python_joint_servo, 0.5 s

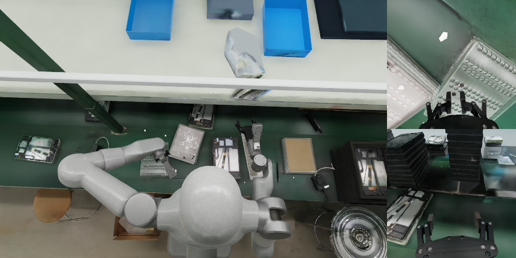R joints -22 8 2 -121 7 25 7, 459 -217 198, 95 15 -29, 16 -99 1, 71. L joints -85 59 126 -117 16 9 -56, 267 240 52, -1 0 -100, -60 80 1, 16. Camera 61 46 1282, 30 2 -95, 4 -100 -1
right.servo_j([-0.389, 0.144, 0.043, -2.116, 0.117, 0.445, 0.129])
right.gripper.move(0.071)
left.servo_j([-1.486, 1.031, 2.196, -2.036, 0.286, 0.154, -0.969])
left.gripper.move(0.016)

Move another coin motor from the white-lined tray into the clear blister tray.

left.servo_j([-1.515, 0.805, 2.117, -2.047, 0.221, 0.186, -1.060])
